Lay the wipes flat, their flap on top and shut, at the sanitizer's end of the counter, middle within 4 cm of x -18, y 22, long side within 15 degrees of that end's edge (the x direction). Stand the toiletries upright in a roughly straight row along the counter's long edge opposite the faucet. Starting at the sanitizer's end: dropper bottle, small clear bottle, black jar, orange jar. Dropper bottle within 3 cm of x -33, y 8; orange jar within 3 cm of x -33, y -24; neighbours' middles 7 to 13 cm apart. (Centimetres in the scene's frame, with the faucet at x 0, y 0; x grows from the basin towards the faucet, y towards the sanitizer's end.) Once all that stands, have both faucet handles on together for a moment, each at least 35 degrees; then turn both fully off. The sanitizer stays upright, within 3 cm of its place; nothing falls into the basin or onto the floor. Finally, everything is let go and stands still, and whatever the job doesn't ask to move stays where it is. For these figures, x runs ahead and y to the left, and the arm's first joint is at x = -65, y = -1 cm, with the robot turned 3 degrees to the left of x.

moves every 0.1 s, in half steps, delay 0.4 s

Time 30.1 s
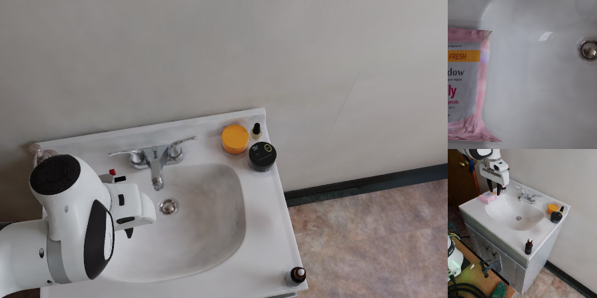C563 R448707300499600499597501524060e464586198

R672484451502482499500
R678488451500480497500
R679490450499480498500
R679494452499480498500
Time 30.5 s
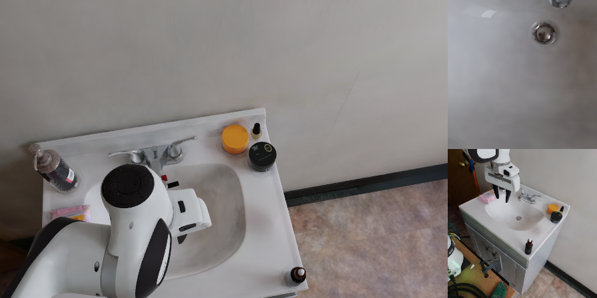C563 R474704295499600500595501530061e464587189

R676496455499482498500
R676500458499482498500e536486538
R673506463497482500500e549482550
R671510470497482500500
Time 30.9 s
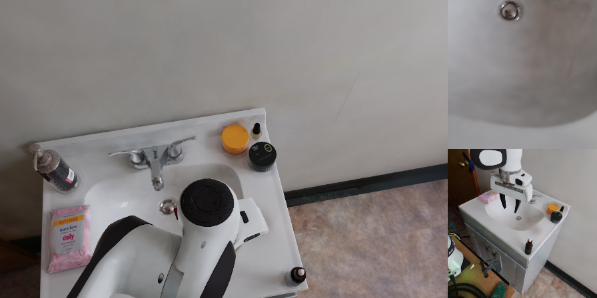C563 R501702289499600501593500537061e465587187

R646510481498484501500
R624508490498486501500
R579506500498488501500
R545502506497490500500
